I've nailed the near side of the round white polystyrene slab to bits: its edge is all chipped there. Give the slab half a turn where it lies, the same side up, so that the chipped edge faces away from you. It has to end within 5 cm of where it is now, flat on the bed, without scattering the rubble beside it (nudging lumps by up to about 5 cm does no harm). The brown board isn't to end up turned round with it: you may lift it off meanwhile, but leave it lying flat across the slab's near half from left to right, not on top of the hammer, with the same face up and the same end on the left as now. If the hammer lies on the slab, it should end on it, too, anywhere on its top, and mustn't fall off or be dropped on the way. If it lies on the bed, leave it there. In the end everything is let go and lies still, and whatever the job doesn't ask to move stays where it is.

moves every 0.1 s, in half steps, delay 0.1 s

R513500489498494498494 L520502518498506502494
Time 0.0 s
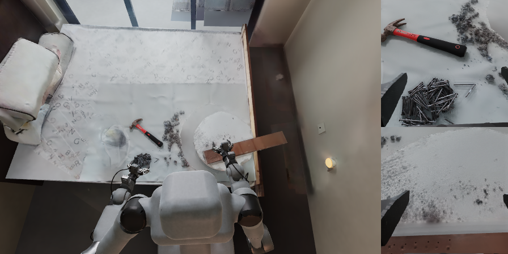C570 R549831351482559579598502522101e583772202 L417829313519559579597499478100e397735178

R529500479494490497494 L542504537498512502494
R543500477493490495485 L554498553500516502486
R541498475494488495488 L556500553500516502489
R539500472494488495492e563460497 L556498555498516502493
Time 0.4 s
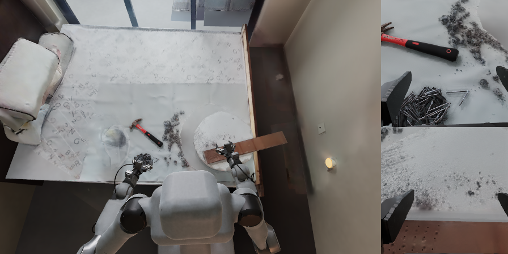C570 R554831347477562575596501528090e590768201 L425831320524561576595500470089e394740184

R528500483496492496500e546472501 L536500534498510502500
R526500485496492496489 L536498536500510502490
R531498477494488497489 L548504540498514504490
R541498475494488495493 L554500553500516504493
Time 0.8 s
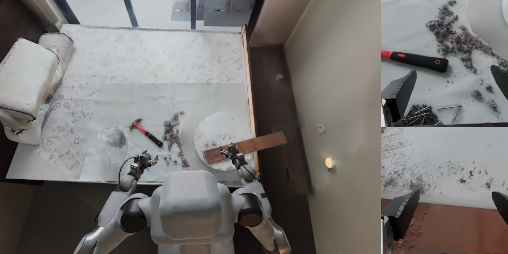C570 R559832343473565571593500536079e599762201 L433831327530563572592501462080e391746193

R528500485496494496500 L534500534500510502500
R526502483496492498489e540468505 L536502534498510500490
R531502475494488497489e552456506 L546506541496514502490
R545502473493488493492 L554500555500516504493
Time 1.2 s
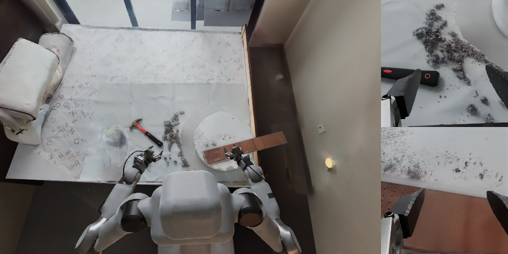C570 R564831340470567568591499541072e606757201 L441832334534564569589501455073e390752201

R526502483494492495500 L532500536500510502500
R528500485496492496489 L535502532498510500490
R533502476494490497489 L544506541498512502491
R545502473493488495493 L556502553500516504494
